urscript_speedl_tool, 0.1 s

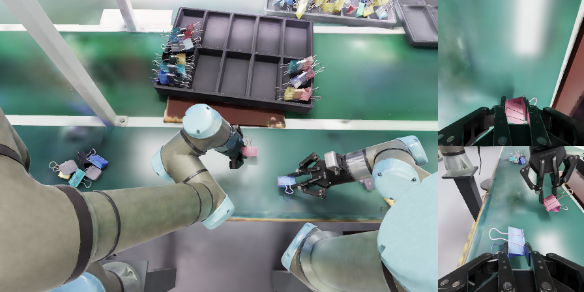R 227 736 226, -72 69 -1, 2 3 100, 31. L 74 735 324, 38 91 17, 1 -19 98, 31. Camera 777, 0 90 43, 100 0 0

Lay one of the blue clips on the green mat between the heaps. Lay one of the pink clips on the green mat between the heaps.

speedl(in_tool([0.000, 0.001, 0.007, 0.00, 0.00, 0.00]), a=5) # right
rq_move(255) # right
speedl(in_tool([0.005, -0.003, 0.016, 0.00, 0.00, 0.00]), a=5) # left
rq_move(254) # left
